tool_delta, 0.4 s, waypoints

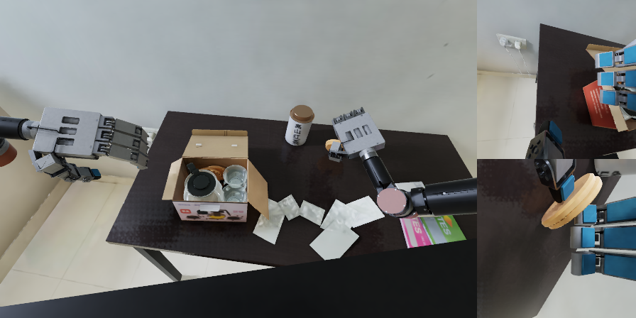R 366 612 542, 37 89 26, -35 39 -85, 7, tips -99 -70 133, -87 -92 122, -55 -97 107, -32 -115 105. L -342 490 359, -7 93 35, 88 -11 47, 83, tips -101 53 142, -125 156 144, -94 167 143, -62 176 139. Base. Head -8 52. Camera 682, 0 79 61, 100 0 0

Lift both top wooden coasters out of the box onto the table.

R500514499492500505540t499509506i483474516m479465528r480464528 L500500500500500500501t500501500i500500500m500500500r500500500 B500500500 E500500
